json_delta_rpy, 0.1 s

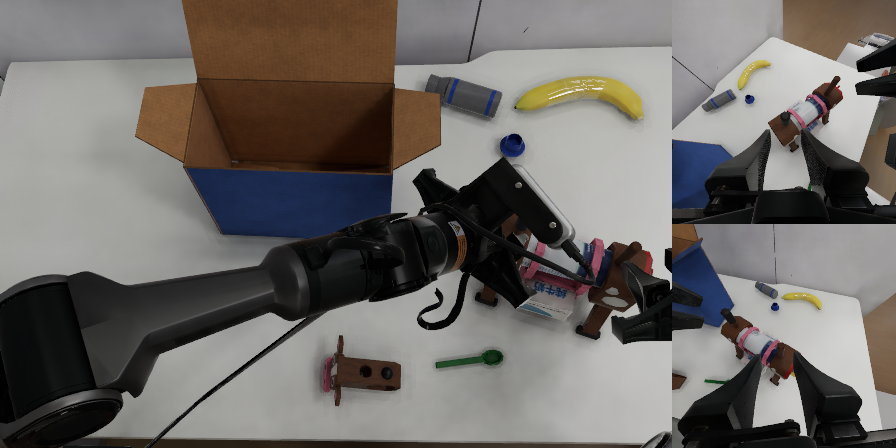R 212 -311 211, 74 21 -64, 28 -96 1, 40. L 263 -164 205, 41 -58 -70, -82 -57 -1, 40. Camera -11 -21 851, 40 5 -92, 1 -100 -5

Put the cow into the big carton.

{"left": {"position": {"x": -0.5, "y": 0.3, "z": -0.4}, "grip": 0.41}}
